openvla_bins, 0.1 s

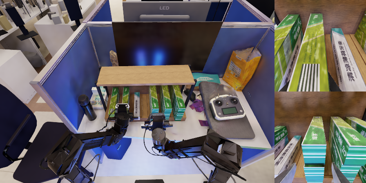R 106 135 797, 0 -68 73, 100 -4 -3, 58. L -79 122 864, 1 -45 89, 100 -1 -2, 34. Camera 849, -3 -66 -75

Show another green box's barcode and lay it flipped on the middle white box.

128 124 131 128 127 129 169 128 128 129 129 127 127 0
